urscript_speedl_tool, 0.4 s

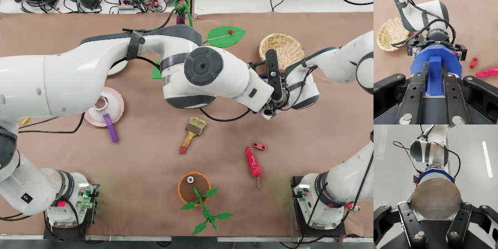R 246 669 355, -55 -78 -30, 3 34 -94, 67. L 210 619 339, 55 78 30, 12 28 -95, 15. Camera 1053, -1 94 35, 100 1 0

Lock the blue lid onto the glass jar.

speedl(in_tool([0.000, 0.000, 0.000, 0.01, 0.01, -0.01]), a=5) # right
rq_move(14) # right
speedl(in_tool([-0.001, 0.000, -0.002, 0.00, 0.00, 0.00]), a=5) # left
rq_move(254) # left
